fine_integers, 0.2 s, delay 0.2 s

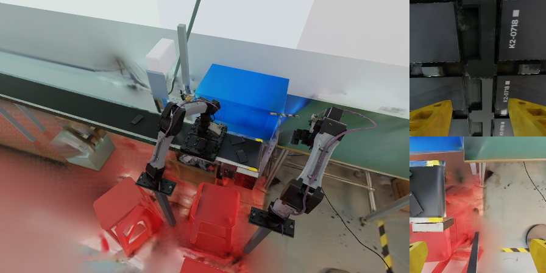R 271 -353 308, 45 2 -89, 0 -100 -2, 94. L 379 155 58, 1 1 -100, -100 4 -1, 53. Camera -375 -95 1023, 59 20 -78, 32 -95 0
27088,-35348,30777,-30414,-3,-7201,9440,37926,15538,5826,-21733,22520,71,5275

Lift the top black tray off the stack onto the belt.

27087,-35348,30778,-30414,-3,-7201,9440,37806,15482,4529,-21824,22613,162,5216
